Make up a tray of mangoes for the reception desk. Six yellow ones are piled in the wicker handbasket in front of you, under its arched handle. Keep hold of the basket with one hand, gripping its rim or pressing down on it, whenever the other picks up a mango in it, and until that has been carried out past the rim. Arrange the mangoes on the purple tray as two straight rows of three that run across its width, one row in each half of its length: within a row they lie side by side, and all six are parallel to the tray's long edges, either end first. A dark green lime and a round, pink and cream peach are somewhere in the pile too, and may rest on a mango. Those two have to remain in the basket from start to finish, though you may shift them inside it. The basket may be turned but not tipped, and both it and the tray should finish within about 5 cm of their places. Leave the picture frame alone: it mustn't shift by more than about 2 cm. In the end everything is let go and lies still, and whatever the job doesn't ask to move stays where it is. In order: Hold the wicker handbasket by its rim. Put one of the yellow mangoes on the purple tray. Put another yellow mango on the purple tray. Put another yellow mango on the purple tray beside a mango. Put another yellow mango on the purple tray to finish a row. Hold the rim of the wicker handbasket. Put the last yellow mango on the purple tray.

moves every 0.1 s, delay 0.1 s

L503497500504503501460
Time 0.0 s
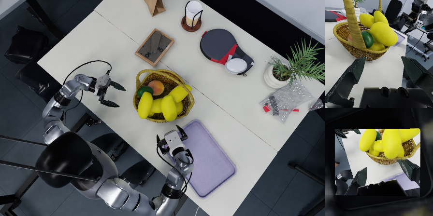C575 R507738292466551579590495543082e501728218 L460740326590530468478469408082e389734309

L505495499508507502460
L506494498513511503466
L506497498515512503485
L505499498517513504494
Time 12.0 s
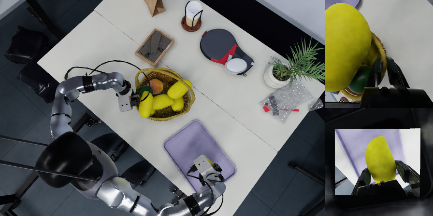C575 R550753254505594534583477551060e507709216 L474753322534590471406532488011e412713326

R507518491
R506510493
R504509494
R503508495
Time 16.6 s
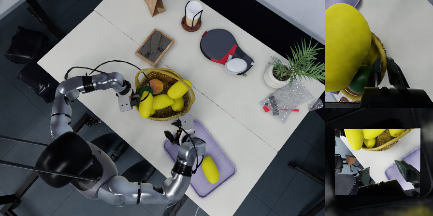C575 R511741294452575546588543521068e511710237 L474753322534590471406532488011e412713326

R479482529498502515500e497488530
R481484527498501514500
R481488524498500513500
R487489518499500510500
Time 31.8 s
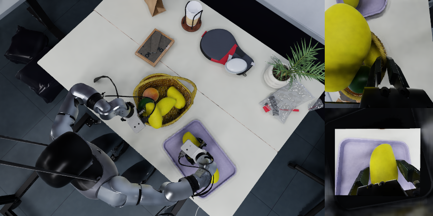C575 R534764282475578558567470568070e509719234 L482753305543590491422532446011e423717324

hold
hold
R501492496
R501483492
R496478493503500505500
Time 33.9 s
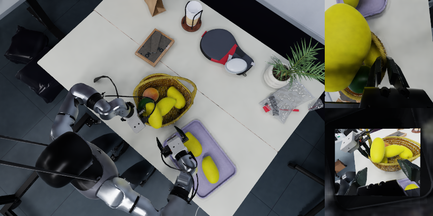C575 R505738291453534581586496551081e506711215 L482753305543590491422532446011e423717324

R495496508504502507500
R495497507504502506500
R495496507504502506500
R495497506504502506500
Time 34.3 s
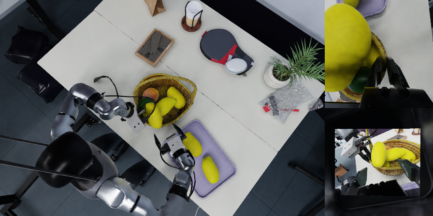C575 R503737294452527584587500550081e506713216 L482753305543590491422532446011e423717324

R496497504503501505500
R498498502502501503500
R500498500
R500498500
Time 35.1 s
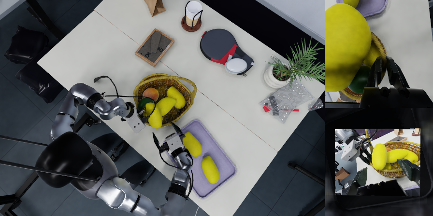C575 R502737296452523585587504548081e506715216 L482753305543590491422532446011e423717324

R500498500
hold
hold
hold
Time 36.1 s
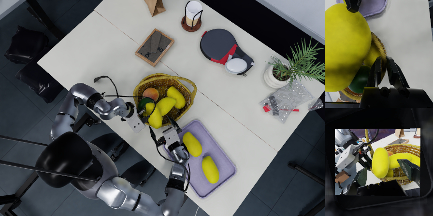C575 R498737303452519585587505549081e506718221 L482753305543590491422532446011e423717324

R485513521497499498500
R490511515
R493509511
R496506506
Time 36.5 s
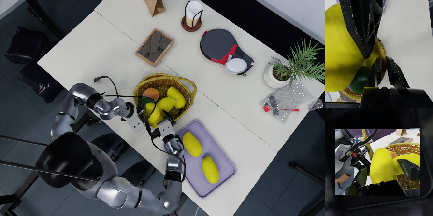C575 R494740310451521585587505549081e506722226 L482753305543590491422532446011e423717324

R497503503
R498502501499499499460
R498501501500499499460
R498501501500499499460
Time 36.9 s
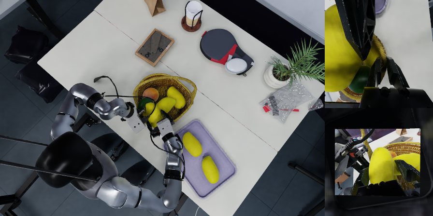C575 R493741311452522585587506548063e506723227 L482753305543590491422532446011e423717324

R497501501500499498460
R497501501500499499460
R498501500500499499460
R502496499498499500490
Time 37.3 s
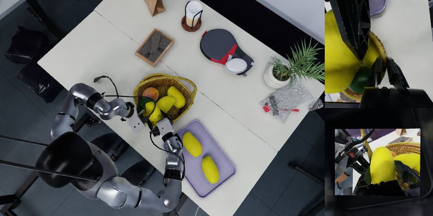C575 R493741311452522585587504548057e506723227 L482753305543590491422532446011e423717324

R508490498
R515482497496500500490
R519475497496500501490
R523472494494501501490
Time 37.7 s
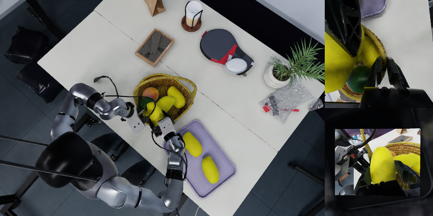C575 R496738310451526583587505550057e507720227 L482753305543590491422532446011e423717324

R524473490492501502490
R517481492494502502490
R509489497498501502490
R503495500
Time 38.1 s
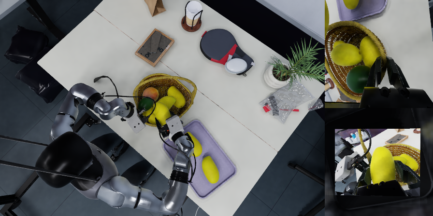C575 R502732307451533581587509549057e509713227 L482753305543590491422532446011e423717324

R503494501
R502494501
R502494501
R502495501
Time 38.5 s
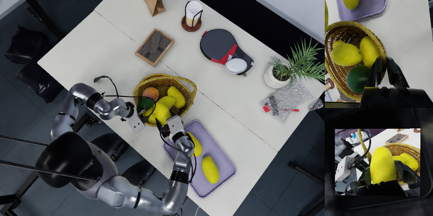C575 R502731307451533581587510549057e509713227 L482753305543590491422532446011e423717324

R502497500
R501498500
hold
hold
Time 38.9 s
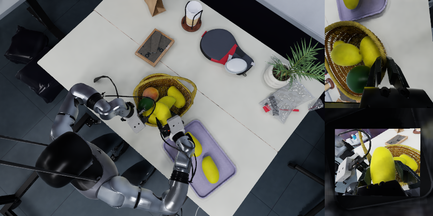C575 R503730308451532581587510548057e509713226 L482753305543590491422532446011e423717324

hold
R505500492501500496490
R509500484502500492490
R511502478503499486490
R509504476504497483490
R507506476505496480490
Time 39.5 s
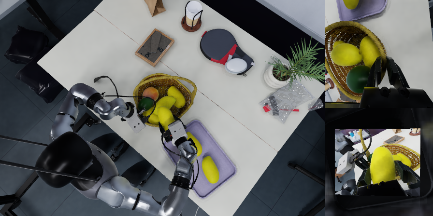C575 R506730302455535582588500548057e508710222 L482753305543590491422532446011e423717324

R506507477505496479490
R504508478505496478490
R504508478506497478490
R503509479506497478490
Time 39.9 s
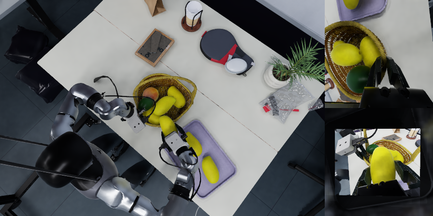C575 R509732293460541582583477551057e506707215 L482753305543590491422532446011e423717324

R503510479506496478490
R502511478506496478490
R503513476505497478490
R504516473505497478490
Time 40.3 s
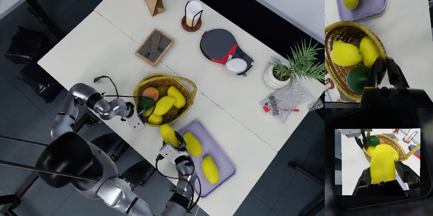C575 R510735286469545584572453552057e503702210 L482753305543590491422532446011e423717324

R505518470506496478490
R507522470505497481490
R508522472503497484490
R508522476502498487490
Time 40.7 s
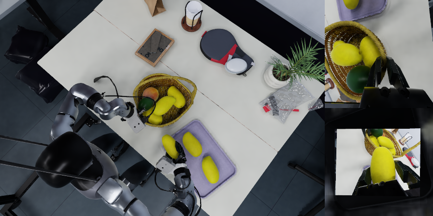C575 R512740276478545586556433549057e501697208 L482753305543590491422532446011e423717324

R506519481501499491490
R506518486500499492490
R506517490500500493490
R507517492499500494490
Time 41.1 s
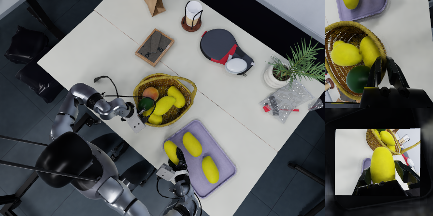C575 R514744272482545588547425548057e501699207 L482753305543590491422532446011e423717324

R506516493499500495490
R506515493498501495490
R505513493499500495490
R505513494499501496490
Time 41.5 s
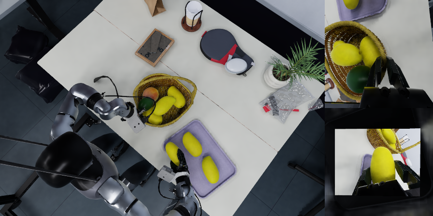C575 R516747271484544588540421547057e501702207 L482753305543590491422532446011e423717324

R505514494499501496490
R503510495
R503507495
R501506496
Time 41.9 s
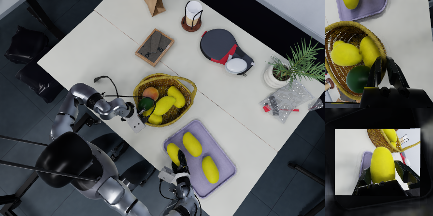C575 R517749270486544589536419546057e501704207 L482753305543590491422532446011e423717324

R501506496
R500506496
R500506496
R500505496
R500504497
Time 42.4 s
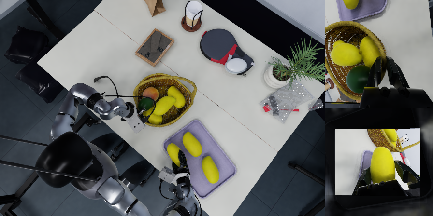C575 R518750270487544589536419546057e501704207 L482753305543590491422532446011e423717324

R500503497
R500502498
hold
hold
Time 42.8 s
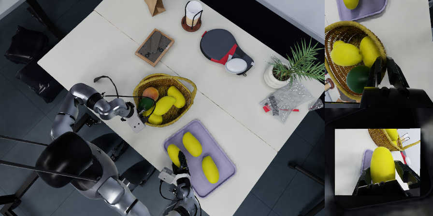C575 R518751269487545588536420547057e501704206 L482753305543590491422532446011e423717324

hold
R502504502499500497490
R504508505499501493490
R508511507498502490490
R508510509499501489490
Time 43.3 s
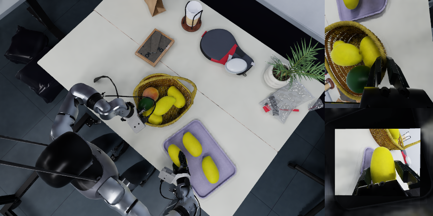C575 R519752269489547588535419548057e501705206 L482753305543590491422532446011e423717324

R508507508500501491490
R507505507500500494490
R506504506500500497490
R507504506
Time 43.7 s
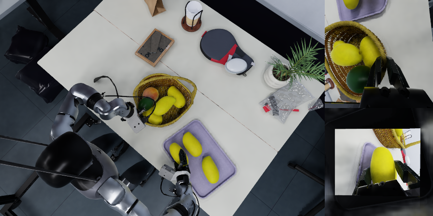C575 R520756272494548587528417548057e501708207 L482753305543590491422532446011e423717324

R505506504
R505506504
R504506504
R503503503499500499514
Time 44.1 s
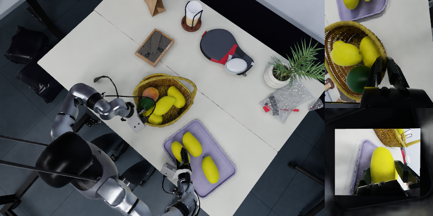C575 R522758273495548587527417548057e502711208 L482753305543590491422532446011e423717324

R501501501499500499508
R500499501500500498506
hold
R502498501
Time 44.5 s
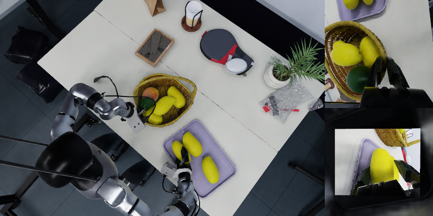C575 R522759274495549587527417548065e502712208 L482753305543590491422532446011e423717324

R502498501
R502498501
R502498501
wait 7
R499495492
R499491484
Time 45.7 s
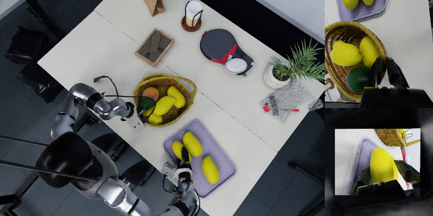C575 R523758274496549587526416548065e502711208 L482753305543590491422532446011e422717324

R492482486498499501500 L498500501500503500490
R485475494497499501500 L495500503500506500490
R478472511494497501500 L492500505500510500490
R475475523491496501500 L490500505499514500490
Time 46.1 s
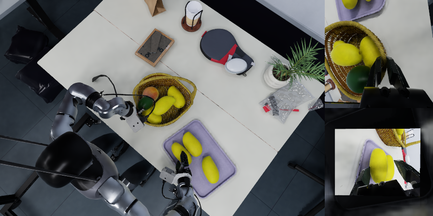C575 R521752269495555583523419554065e501701207 L481753306543590489420532449011e420716325

R482485520494498502500 L493499502499511500490
R484487520493497502511 L493499501499512500490
R484488523490496502511 L491499502499514500490
R486487521493496501506 L493499502499512500490
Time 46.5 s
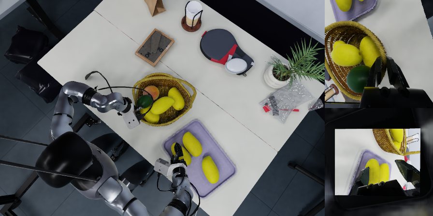C575 R515746276491563577519425563072e501695209 L477753308541590484414532460011e415715326

R485490521490496502500 L493499503499513500490
R483490524488495501500 L492500504499515500490
R487490520492497501500 L493500503499512499490
R487496516488498501500 L493499503498512499490
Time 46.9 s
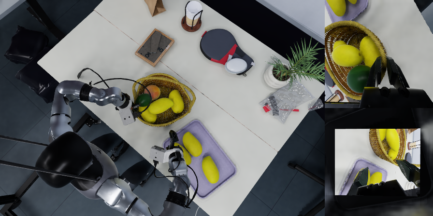C575 R509740287486569571513431571075e504702212 L475753311538590479409532472011e411714326

R485497520486498500500 L492499505498514500490
R481491530485499498500 L492499509499516500490
R481497526482501498500 L492499510499517500490
R484499526482503495500 L492499511499518500490
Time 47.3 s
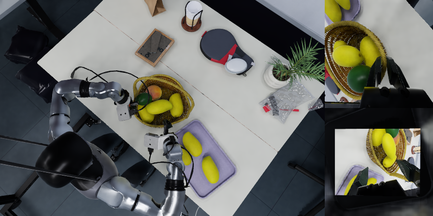C575 R504735296485578561509440580075e509708223 L472753314535590473406532488011e409713326

R487500525482505494500 L493499512499517500490
R493502516487505495500 L495499508499511500490
R496504513488505495500 L496499507498509500490
R496502514489504495500 L496499506498509500490
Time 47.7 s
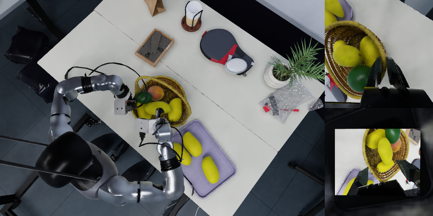C575 R499734304492588546508454589075e511708240 L470753317529590467406533505011e411713326

R492498519490503494500 L497499506498510500490
R496500512493503496500e496482521 L497500504498507500490
R498502509494502496500e496482515 L498499503499505500490
R497505508493501498500 L498499503499504500490e505492501
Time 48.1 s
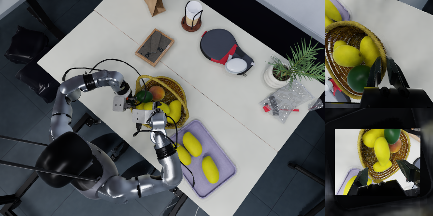C575 R498733310499593538508462592075e509705249 L469753319526590465407533514011e413713326

R494507509493500499500 L498499503499504501490e505491501
R495504508494500498500 L498500502498503501490
R497502508495500497500e494487513 L498500501497503500490
R496501509495499497500e493485514 L499499500498504500490
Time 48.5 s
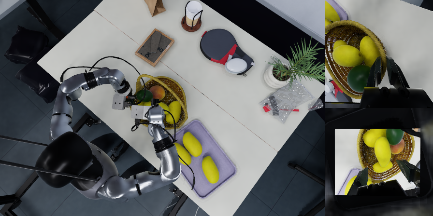C575 R496735312501595531508469595075e508702254 L469753321524590464407532519011e415712326

R496504508495500498500 L499499500498504500490
R495504506496499500500 L500500500498502500490
R497501504 L499500499e503493501
R497498502e498494502 Le501493501
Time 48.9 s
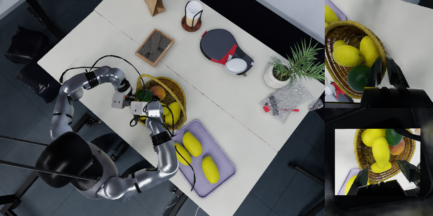C575 R496736314503596526509474596075e506699257 L469753322523590463408532522011e416712326

R496498502e498494501 L500499498
R496498502 L500500498
R498500501 L500500498
L500499498
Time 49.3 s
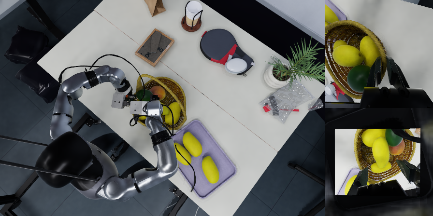C575 R496736314503597525508474596075e506697258 L469753322523590463408532523011e416710326

L500500498
L500500498
hold
hold
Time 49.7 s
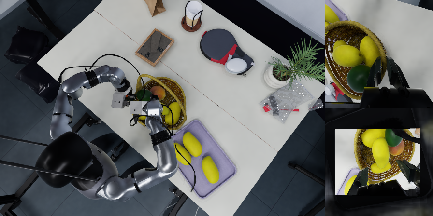C575 R495735314503597526508474596075e506697258 L468753322523590462408533522011e416710326

hold
R500513505501499498500
R499525509503497496500
R501523508502498496500
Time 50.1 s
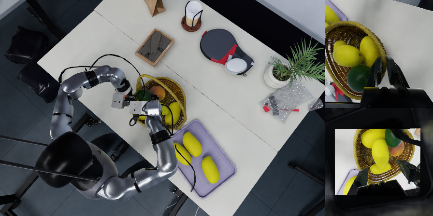C575 R495738315503596526506473596075e506698258 L468753321523590462408533522011e416710326

R503511503501499497500
R503503501
R503502500
R503502500
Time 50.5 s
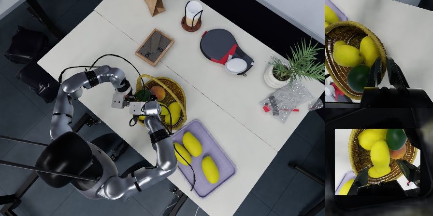C575 R495741317504596528504472596075e505700259 L468753321523590462408533522011e416710326

R502502500
R502501499
R501501499
hold
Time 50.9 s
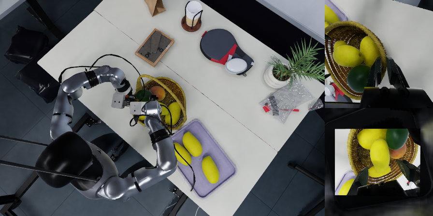C575 R495742317505596528504472596075e505700259 L468753321523590462408533522011e416710326

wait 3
R502500499501501503506
R503499498503502507506
R502498498504502511500
R500497498504502512500
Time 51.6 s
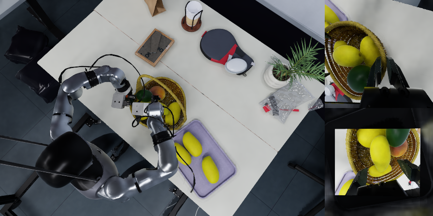C575 R497742316503596529507471595080e506701257 L468753321523590462408533522011e416710326

R499497499504501512500
R500497500504501512500
R499498500504501513500
R498498500504501513500
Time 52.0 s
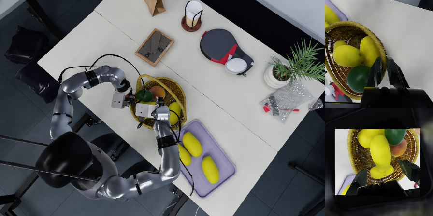C575 R498743315491594533514469594080e508703254 L468753321523590462408533522011e416710326

R498498501505502513500
R498498502505502513500
R497498502505502513500
R497497502505501512500
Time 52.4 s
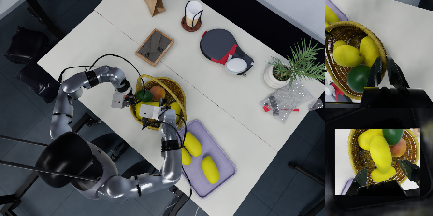C575 R499744315480591537521467592080e509705251 L468753321523590462408533522011e416710326

R497498502505501512500
R496498502505501513500
R496499503504502513500
R496499503504502513500
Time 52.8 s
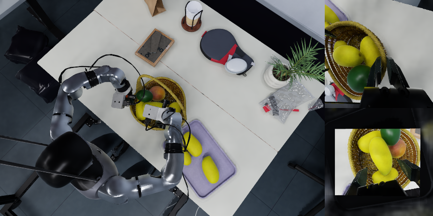C575 R499745315470586542528466590080e509708249 L468753321523590462408533522011e416710326

R493506508504501510500
R489513511503500507500
R488516513502500504500
R491518511
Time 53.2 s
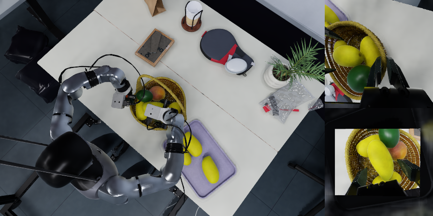C575 R497748317462581545533466588080e508712250 L468753321523590462408533522011e416710326

R492515508
R493511506
R496505503
R496502502
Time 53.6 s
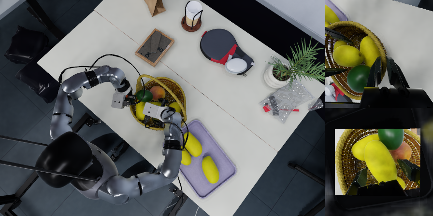C575 R495753320462580546534466588080e507714253 L468753321523590462408533522011e416710326

R497500501501499500460
R497500500501499501460
R496500500500499501460
R496500500500499501460
